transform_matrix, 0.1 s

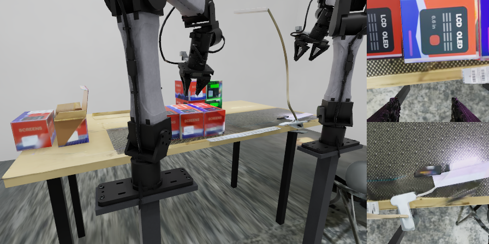R 276 -484 302, 46 -1 -89, -1 -100 0, 94. L 228 99 179, 38 1 -92, -7 -100 -4, 41. Camera -389 383 254, 89 -37 -26, -38 -92 0
right matrix: 0.889 -0.008 0.457 0.276 -0.005 -1.000 -0.008 -0.484 0.457 0.005 -0.889 0.302; gripper: 0.094
left matrix: 0.922 -0.069 0.380 0.228 -0.078 -0.997 0.008 0.099 0.378 -0.037 -0.925 0.179; gripper: 0.041

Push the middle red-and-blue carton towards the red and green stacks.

left matrix: 0.905 0.000 0.426 0.233 -0.006 -1.000 0.012 0.080 0.426 -0.013 -0.905 0.179; gripper: 0.040
